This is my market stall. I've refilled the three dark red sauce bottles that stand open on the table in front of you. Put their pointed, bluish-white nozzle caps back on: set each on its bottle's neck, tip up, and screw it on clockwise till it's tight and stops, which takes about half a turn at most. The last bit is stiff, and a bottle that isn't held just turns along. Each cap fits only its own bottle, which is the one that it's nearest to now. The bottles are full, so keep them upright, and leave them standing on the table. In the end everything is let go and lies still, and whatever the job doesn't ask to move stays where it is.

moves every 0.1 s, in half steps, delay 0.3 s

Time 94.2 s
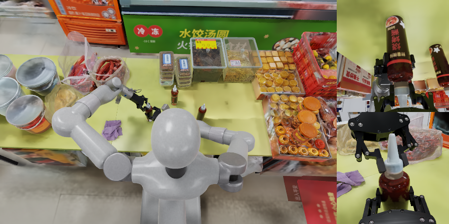C561 R469792411413509548548500588049e593754346 L471777410566575490516499599026e402698348

L508500497498526498490
L510502496498526498490
L508502497498530500490
L505502495498538500490
L506502497500524500490e537498529
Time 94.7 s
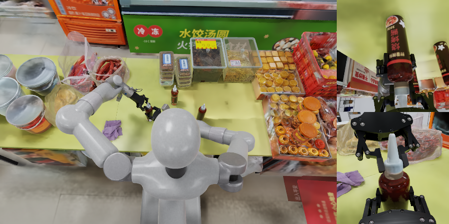C561 R469792411413509548548500587049e593754346 L471777410565574483526499596027e406699352

L502502498500506502490
hold
hold
hold
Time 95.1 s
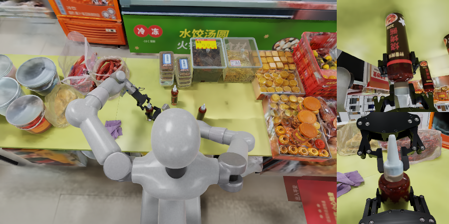C561 R469791412413509548549500587049e593754346 L472777410560574471544499590027e413700358

hold
R500502500500500500523 L500502498498500500540
R500502500500500500523 L500502498498500500540
R500500500500500500518 L500502500500500500536
R498500498500500500505 L500500502500500500517
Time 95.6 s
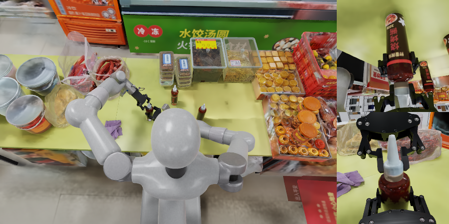C561 R469791412413509548549500587050e593754346 L472777410560574471544500590030e413700358

L500500502500500500505
hold
hold
hold
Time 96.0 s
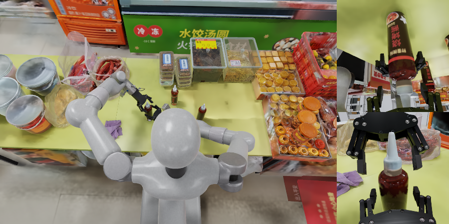C561 R469792412413509549549500587069e593754346 L473777409560574470544500590069e413700358

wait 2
R528476487 L479470511508496499500
R555450475500502500500 L459440525514492500500
R571438473500504502500 L453422534519494503500
R570436469501504504500 L457422533519498507500
R566438467501506506500 L465420536522500511500
